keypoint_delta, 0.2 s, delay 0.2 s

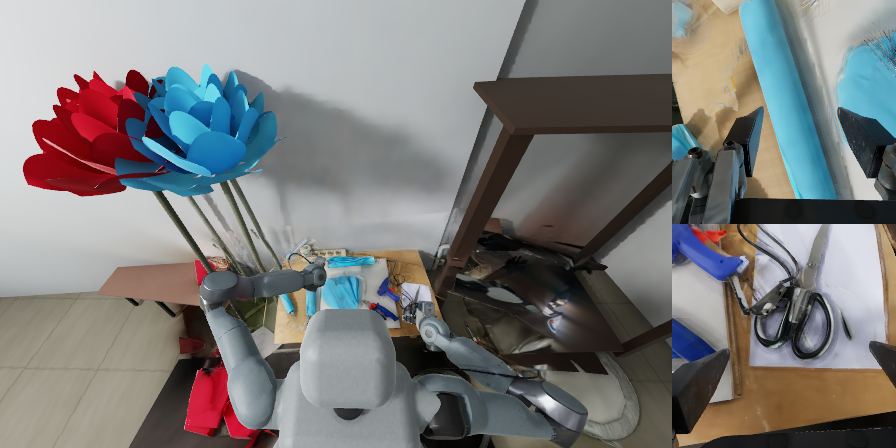R 324 1198 541, 4 82 57, 100 0 -7, 101. L -145 1161 715, -10 87 48, 93 25 -27, 58. Camera 1259, -3 73 68, 100 3 0

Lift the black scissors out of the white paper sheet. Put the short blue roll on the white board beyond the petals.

R508501500492499493492499508 L473499474486500508470506464
